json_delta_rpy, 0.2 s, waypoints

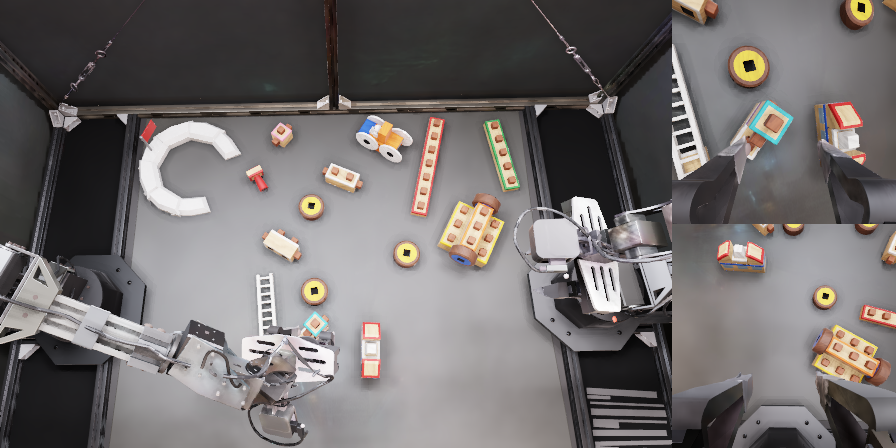R 0 -290 239, -1 44 -90, 100 1 0, 51. L -72 41 109, 30 -32 -90, -17 -95 28, 55. Camera -146 0 925, 31 0 -95, -3 -100 -1

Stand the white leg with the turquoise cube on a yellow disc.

{"right": {"position": {"x": 0.2, "y": -0.1, "z": -0.2}, "rotation": {"roll": 0.0, "pitch": -0.1, "yaw": -0.1}, "grip": 0.92}, "left": {"position": {"x": -4.5, "y": 8.2, "z": -9.3}, "rotation": {"roll": 2.9, "pitch": -4.4, "yaw": -9.2}, "grip": 0.99}}
